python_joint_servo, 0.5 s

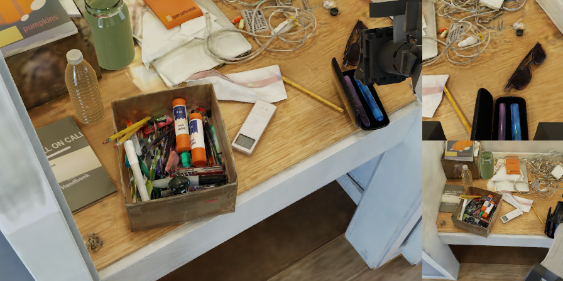R joints -29 146 135 -33 -17 -7, 575 -269 106, 75 -9 -65, -20 -97 -10, 30. Camera 72 322 940, 50 -25 -83, -45 -89 0
arm.servo_j([-0.506, 2.544, 2.361, -0.571, -0.291, -0.127])
arm.gripper.move(0.030)

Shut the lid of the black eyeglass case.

arm.servo_j([-0.373, 2.402, 2.077, -0.284, -0.001, -0.194])
arm.gripper.move(0.028)
